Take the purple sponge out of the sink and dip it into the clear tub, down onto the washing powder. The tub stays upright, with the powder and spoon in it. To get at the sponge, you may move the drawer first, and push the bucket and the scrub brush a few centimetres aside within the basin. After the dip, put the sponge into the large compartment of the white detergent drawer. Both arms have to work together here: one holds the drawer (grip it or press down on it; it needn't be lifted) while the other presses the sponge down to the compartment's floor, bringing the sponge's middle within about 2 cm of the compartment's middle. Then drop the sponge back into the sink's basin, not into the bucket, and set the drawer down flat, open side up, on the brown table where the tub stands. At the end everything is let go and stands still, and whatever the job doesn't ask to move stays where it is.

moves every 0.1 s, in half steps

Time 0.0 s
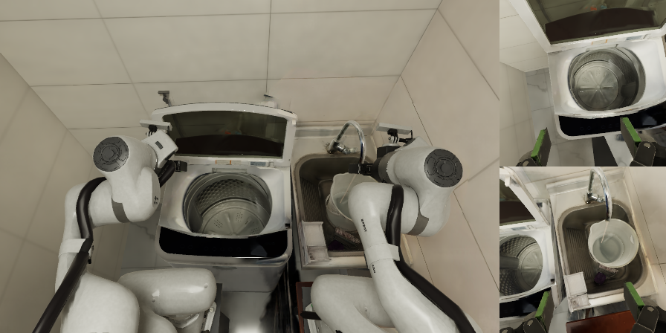C558 R590685365501587550600501496087e571644214 L437689366499589545600502498087e451642218

R516520493496500500490 L522518501496506504460
R531540489492498500490 L544534500492514508460
R543552486490496500493 L560544503490516508460
R542548490492498500500 L556540505490516506460
R539546488492498500500 L554542503490516508467
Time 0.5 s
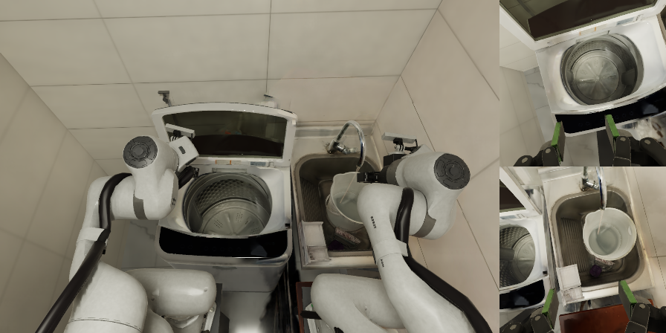C558 R598696362500590543600501497077e571642216 L449698366498592538599508485050e448639221

R539548488490498500500 L556542503490516508477
R541548488490498500500 L556542503492514508487
R542548490490496500500 L554540503492514508500
R539548488492496500500 L554540503490516508500
R539548488492498500500 L556542503490516506500
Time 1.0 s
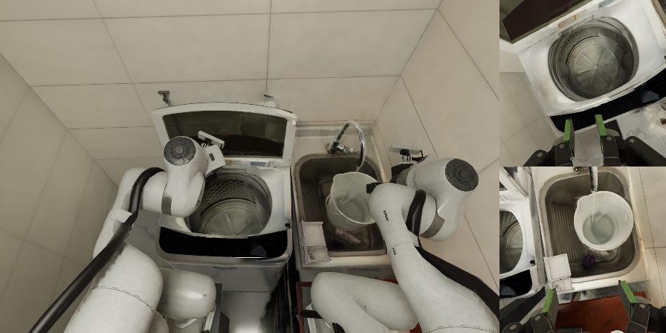C558 R608708358498594535600502499077e572637222 L463709366496595531594514469031e446633229

R539548488492498500500 L558540505490516506500
R541550488490498500500 L556540503490514508500
R541548488490498500500 L556540503490514508500
R541546488492496498500 L556540503492516508500
R541546486492496500500 L556540503492516508500
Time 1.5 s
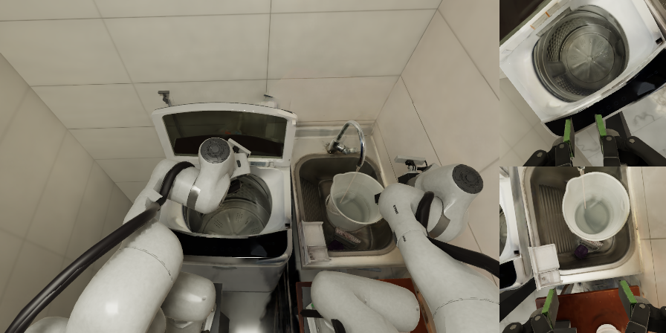C558 R618721354497596527600503501077e574630230 L478720366492597523587518454031e447624242

R541548486490498500500 L554540503490514508500
R539550486490498500500 L554540505490514508500
R539548488492498500500 L556540505490516508500
R539548484492498500500 L556540503490516508500
R539548484492498500500 L554540503490514510500
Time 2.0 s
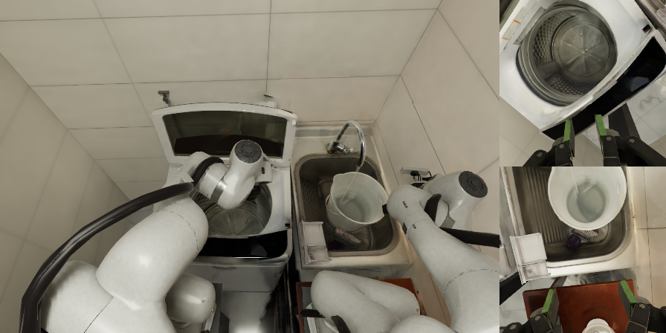C558 R628734350495598518600504503077e578624241 L492731366487598516577520440031e451618259

R537550484492498500500 L554540505490514510500
R535550482492496500500 L556540505492516508500
R533550480492496500500 L554540505492516508500
R533550482492498500500 L554540503490516508500
R531552481494498500500 L556540505490514508500
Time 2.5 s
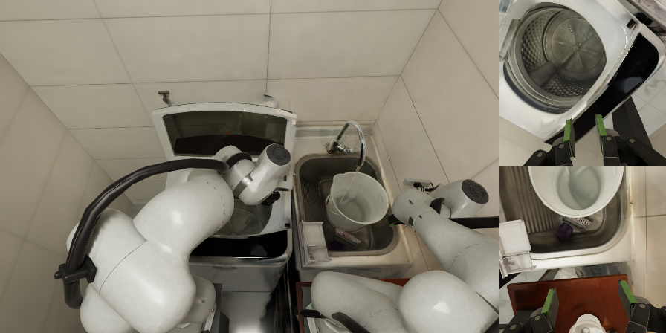C558 R636747344494599511600505504077e583619255 L506742367481598510565520427031e458616278

R529552479494498500500 L554540505490514510500
R527550477494500500500 L554542503490516510500
R527550477494500500500 L556540503490516508500
R523552477 L554538505490514508500
R521552473496498500500 L554540505492514510500
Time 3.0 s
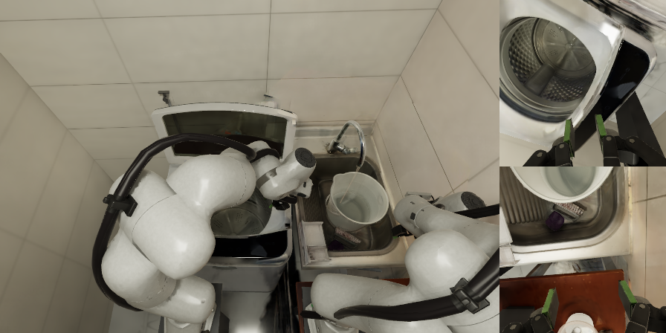C558 R643761337494600505600506505077e588617270 L520753367474597505552518416031e465620299

R519552469 L556540505492516510500
R517552471496498500500 L556540503490516510500
R517552469 L554540505490514510500
R514552467498500500500 L556540505490514510500
R514552465498500500500 L556542505490516508500
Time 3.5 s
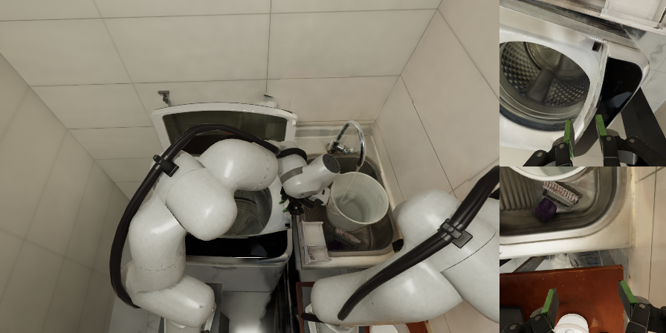C558 R647774328493600502600506505077e591618289 L535764367467594500537514408031e475630318

R512552465 L554540505490516508500
R513552469498500500500 L554540505492516510500
R512550467 L554540505492516510500
R516550465498500500500 L556540505490516510500
R514550467e533538561 L554538507490514510500
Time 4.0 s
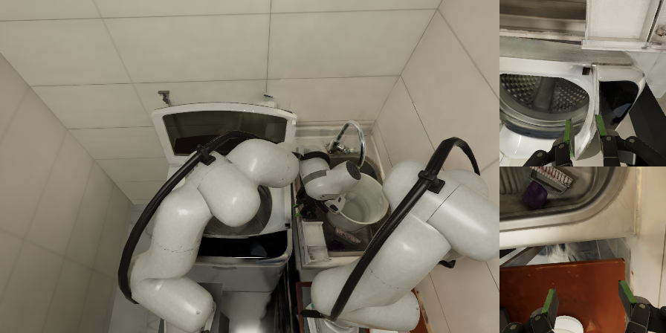C558 R650787318493600500600507505077e594625310 L549775367459591498522508403031e487645329

R507532484 L556540507490514510500
R504510500 L556540505490516508500
R500494506 L554542505492516508500
L552542508492514508500
L532526504496508506500
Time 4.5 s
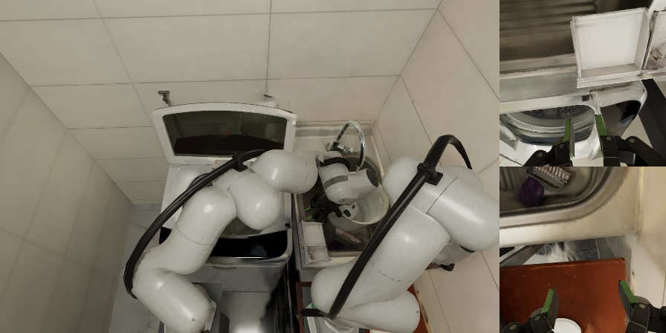C558 R650790317493600500600507505077e596628314 L562786368452588497508501400031e500663333

L526524505498504504500
L522524507
L526534505498504502500
L516524501
L512512501
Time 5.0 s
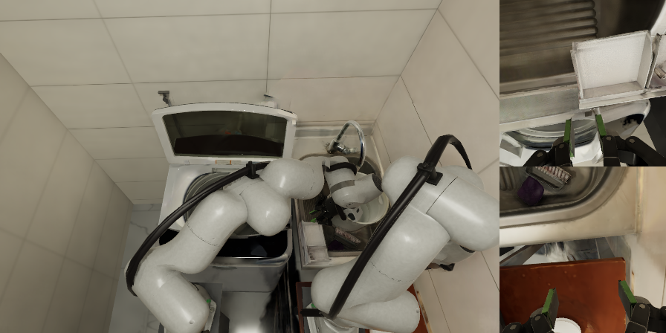C558 R650790317493600500600507505077e596628314 L568793368451587498505500400031e505672332

L510510504
L510520502
L510520502
L510512504
L508510504
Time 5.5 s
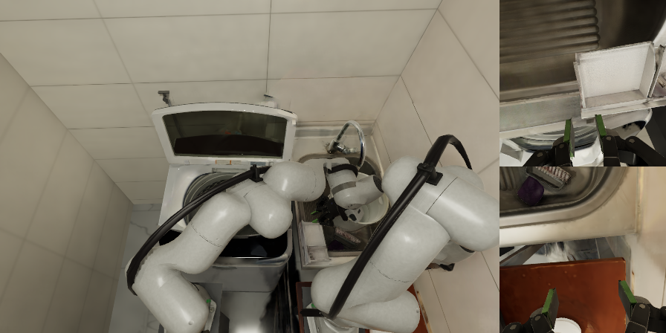C558 R650790317493600500600507505077e596628314 L570796369451587498505500400031e507676332

L506512502
L508514502
L506508502
hold
hold
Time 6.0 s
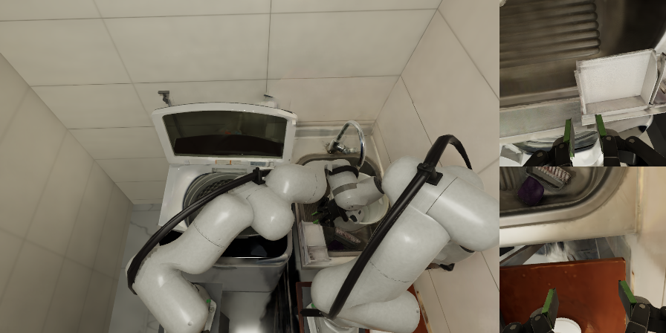C558 R650790317493600500600507505077e596628314 L571798369451587498505500400031e509679332

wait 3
L502522500500498500500
L504540498500496500500
L504548498
L504524500
L504512502500496500500
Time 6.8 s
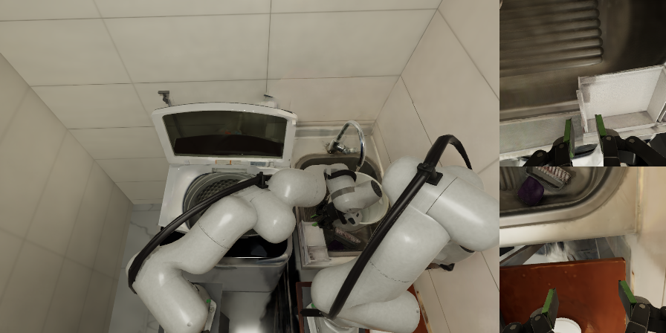C558 R650790317493600500600507505077e596628314 L571806369450587497507500400031e510685331

L504514500
L502524496
L504520498
L504514502
L504514500500498500500
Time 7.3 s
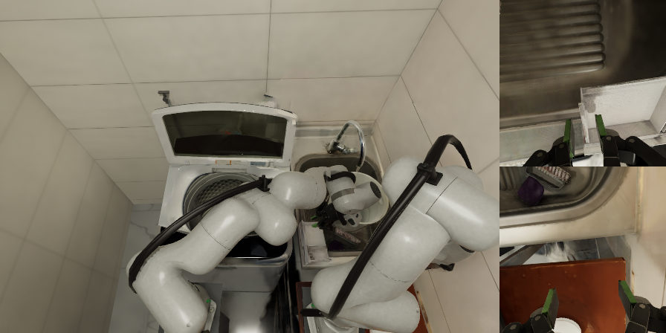C558 R650790317493600500600507505077e596628314 L572810368450587496508500400031e511689331

L502516498
L504514498
L502506500
hold
hold
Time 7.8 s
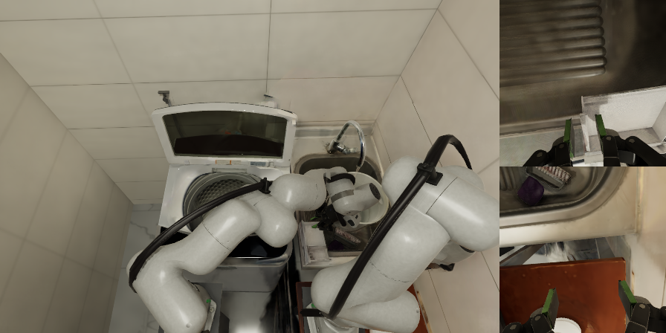C558 R650790317493600500600507505077e596628314 L572812368450587496509500400031e512691331

hold
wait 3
L500500500500498500468
L500500500500498500468
L500500500500498500471
L500500498500500500481
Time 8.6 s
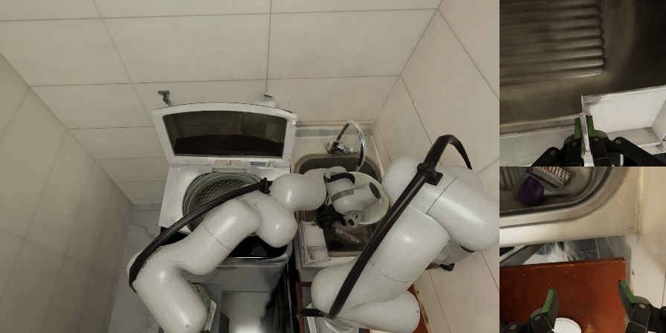C558 R650790317493600500600507505077e596628315 L572812368450587495510500400007e512691331

R493514522502498502500 L500500500500500500491
R486528545506496504500 L500500500500500500494
R486536553508496506500 L502470500500494500494
R490534545508498504500 L502440500500488500494
R494522534508498504500 L502432500498488500494
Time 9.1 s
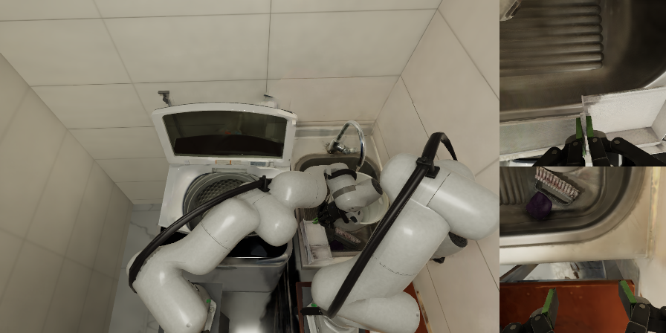C558 R647796327490599505599509508077e598632320 L573805369450587493515500401006e511687331

R490522537508498502500 L490436494498484500494
R488526539508498504500 L481444489500478500494
R490526537506498502500 L482444491500480500494
R490530541508496504500 L463464486500476498494
R486532551510496504500 L443494473498470500494
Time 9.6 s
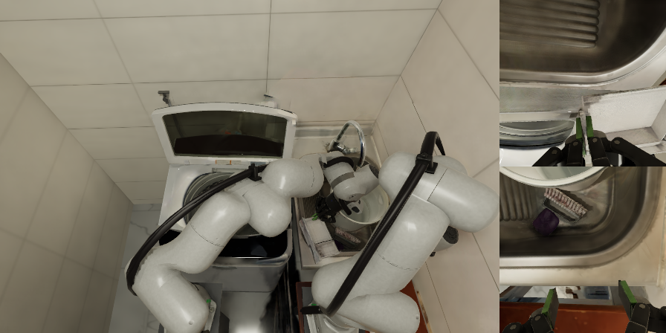C558 R644801337487599511599511512077e600637325 L567793366453586483535501406006e505674333

R485538557510496504500 L428506469498466498494
R485538555510496504500 L433498475500468498494
R483536557510496506500 L437496473500468498494
R487536555510498506500 L436498469500468500494
R485538555510498504500 L435500473500468498494
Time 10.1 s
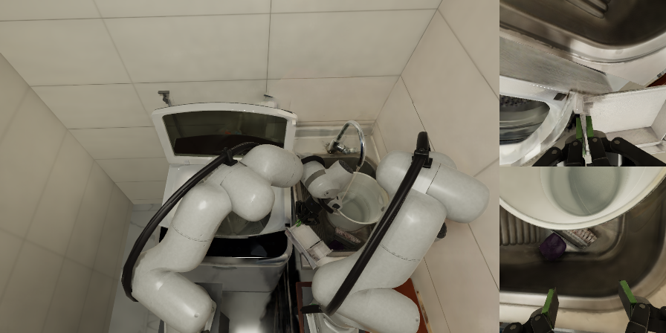C558 R639810352483597519598514516077e603644331 L550794360460586469562500422006e493661337

R483538555510496504500 L435498473500468500494
R485532557510496504500 L435498473500468498494
R489526555508498504500 L437498473500468498494
R490514551 L435498473502468498494
R490506551 L435498473502468500494
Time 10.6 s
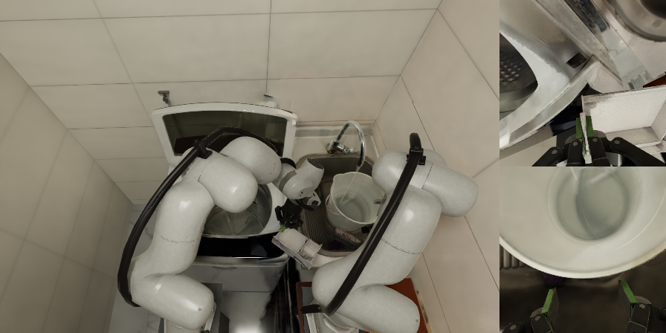C558 R635816365480595524597515520077e604651336 L532794353472586458583500444006e481650337

R492500550 L437498473500468500494
R492502546 L437498473500468498494
R490504551 L435500475500468498494
R487500561 L435498473502468498494
R483500561 L463498484500482500494
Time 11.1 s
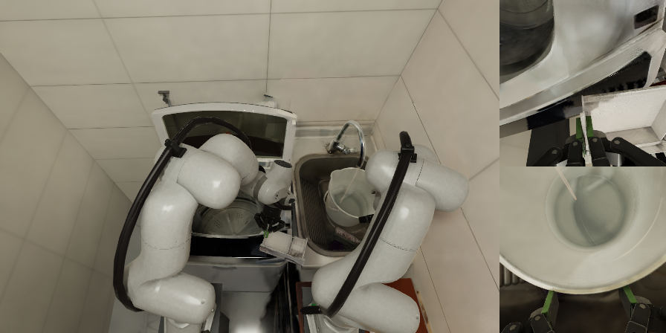C558 R634815376481595524597515519078e601652339 L516794347485587452595500470006e471641334

R485500557 L492496492
R477506519498508500500e496504504 L510498500
R465510486494518500500e496498500 L504500500
R454512458490524498500
R446510455490524498500
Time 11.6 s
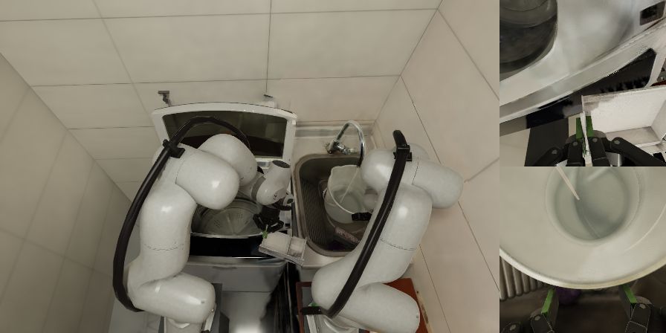C558 R627817375484597520599515505078e598652340 L516794347485586452596500471006e471641334

R454510452488526495500
R454512454490526496500
R456512454490526498500
R456512452490526496500
R460524456490524494500
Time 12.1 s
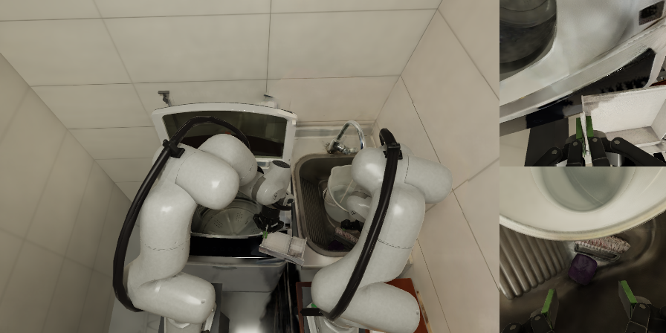C558 R615820362492599513597511479078e592653343 L516794347485586452596500471006e471641334

R460534462490522492500
R471552473494514490500
R481562483497508486500
R490570492499504486500
R490572496499502486500
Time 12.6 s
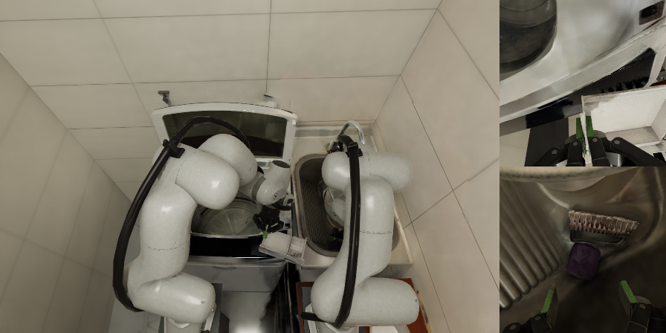C558 R609833355503600508595500469078e578666352 L516794347485586452596500471006e471641334

R498542502502502492500e451548520
R502536502
R502536502
R502548500500500498500
R500532498e482536509
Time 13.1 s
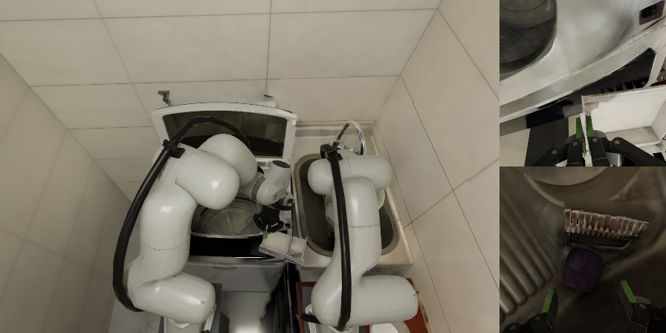C558 R609844355506600508595497469078e571677356 L516794347485586452596500471006e471641334

R498520504
R498518504
R500526500
R502524500
R500518502
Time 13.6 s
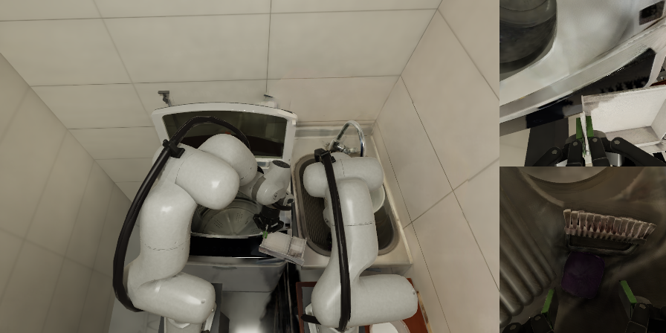C558 R609848355507599508595496469078e569682357 L516794347485586452596500471006e471641334

R498518500
R498520500
R498520500
R498512502
R498506500
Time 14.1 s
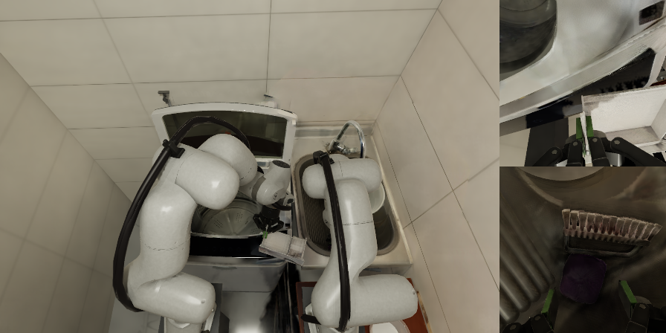C558 R609851355507599508595496469078e569685357 L516794347485586452596500471006e471641334

R498504500
R498504500
R498504500
R498504500
hold
hold
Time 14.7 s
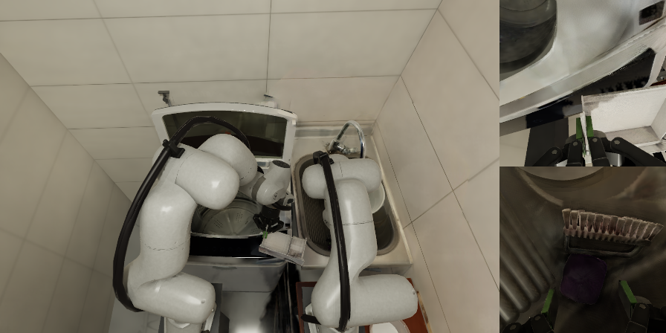C558 R609851355506599508595496469078e569686357 L516794347485586452596500471006e471641334

hold
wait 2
R496520496496504506500
R494534492493508512500
R500536492491508512500
R506526498492506510500
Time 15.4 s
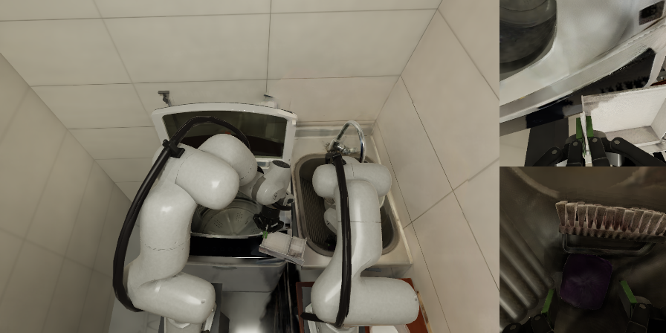C558 R608857354500600504594502465078e578690358 L516794347485586452596500471006e471641334

R500520500494504506500
R494520498494504506500
R496518498494502504500
R500508500
R504506502
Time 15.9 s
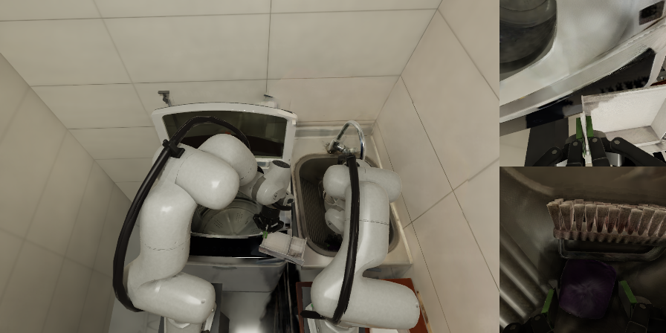C558 R608861354496600500593504462078e586693357 L516794347485586452596500471006e471641334

R500510500
R498516500498500502500
R500514500
R504504500e496504500
Re490498502
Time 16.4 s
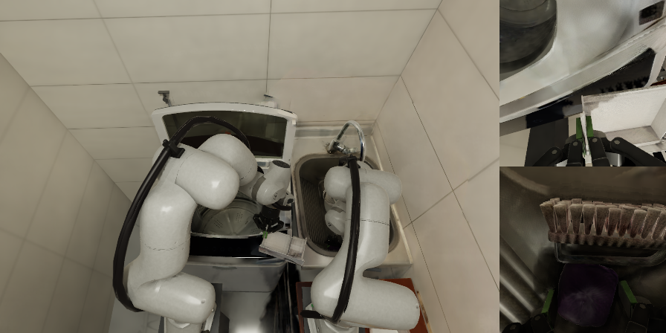C558 R608863354495600500592505462078e587695357 L516794347485586452596500471006e471641334

hold
hold
hold
hold
hold
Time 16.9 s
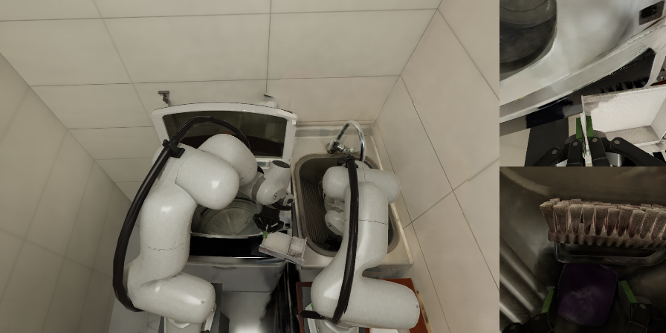C558 R608863354495600500592504462078e586695357 L516794347485586452596500471006e471641334

hold
hold
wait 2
R500500500500500500460
R500500500500500500460
R500498500500500500460
